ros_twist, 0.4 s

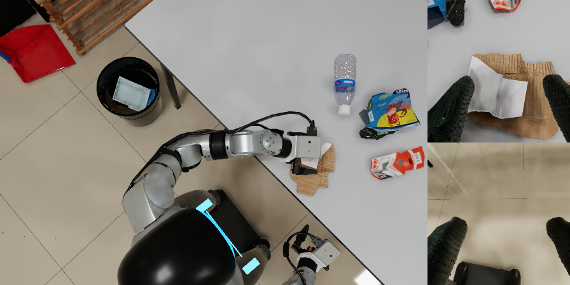R 275 -185 -124, 75 21 -63, 14 -98 -16, 74. L 368 4 62, 58 -55 -59, -72 -69 -6, 63. Camera 75 42 956, 14 16 -98, 77 -64 0

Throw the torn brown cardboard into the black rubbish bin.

right_twist: {linear: {x: 0.000, y: 0.000, z: 0.000}, angular: {x: 0.00, y: 0.00, z: 0.00}}
right_gripper: {position: 0.074}
left_twist: {linear: {x: 0.013, y: -0.021, z: -0.070}, angular: {x: 0.01, y: 0.00, z: 0.00}}
left_gripper: {position: 0.062}
